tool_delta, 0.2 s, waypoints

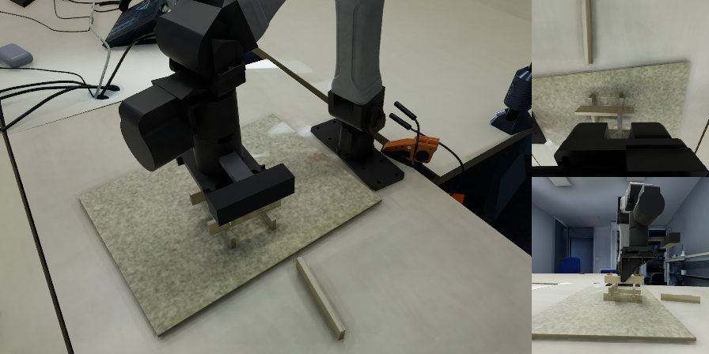R -79 416 419, 3 100 2, -87 3 -49, 6. Camera 496, -1 68 73, 100 1 0

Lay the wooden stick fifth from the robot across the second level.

R498502499499500500494
